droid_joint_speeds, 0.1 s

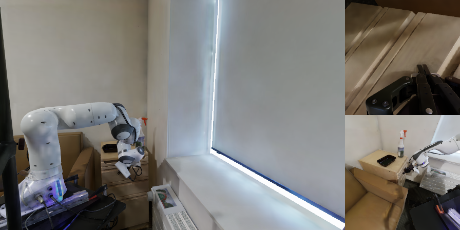R joints -35 83 41 -95 8 159 -39, 605 179 -123, 7 71 -70, -15 70 70, 5. Camera -379 -821 531, 88 46 -12, 47 -88 2

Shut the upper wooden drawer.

[0.02, 0.00, -0.02, 0.00, 0.09, 0.02, -0.06, 0.95]
